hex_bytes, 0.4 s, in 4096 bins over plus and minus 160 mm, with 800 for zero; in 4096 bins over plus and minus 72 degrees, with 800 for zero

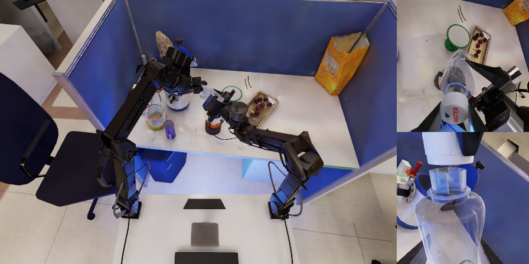R 48 679 601, -54 4 84, 60 -68 42, 55. L -10 607 567, 55 74 39, 83 -44 -35, 31. Camera 916, -1 85 52, 100 1 0

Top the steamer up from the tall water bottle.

7FA8058028008008008BF8027FE7F4800800800CB8
